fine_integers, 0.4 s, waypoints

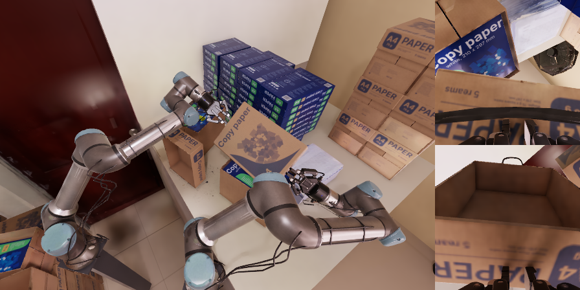R 376 -607 428, 16 88 45, -50 47 -73, 20. L 578 -315 480, -33 -83 -45, 63 -55 55, 20. Camera -150 -406 1120, 66 13 -74, 19 -98 0
37649,-60656,42796,-10279,4307,3803,2013,57843,-31452,48005,20617,5649,-7884,2038

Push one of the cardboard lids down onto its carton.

38604,-63515,38544,-7873,7059,7661,2001,55426,-32726,40840,21640,11597,-9347,2028
